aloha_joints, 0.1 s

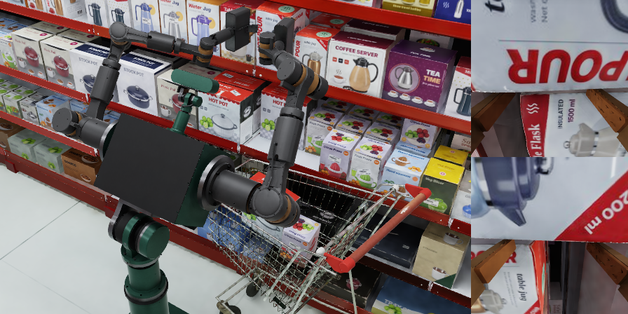R joints 84 100 -26 -58 53 46 2, 830 -54 533, 98 19 1, 0 -2 100, 72. L joints -88 85 32 -85 -42 55 -15, 830 110 537, 100 -8 0, 0 2 -100, 72. Base. Head 0 30. Camera -827 -906 1237, 69 46 -56, 55 -83 0
[-1.530, 1.479, 0.564, -1.477, -0.730, 0.964, -0.268, 1.00, 1.472, 1.744, -0.461, -1.020, 0.927, 0.809, 0.036, 1.00, 0.000, 0.000, 0.000, 0.000, 0.522]

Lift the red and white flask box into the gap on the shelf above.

[-1.530, 1.480, 0.559, -1.484, -0.726, 0.965, -0.275, 0.99, 1.472, 1.747, -0.456, -1.026, 0.926, 0.804, 0.041, 1.00, 0.000, 0.000, 0.000, 0.000, 0.524]
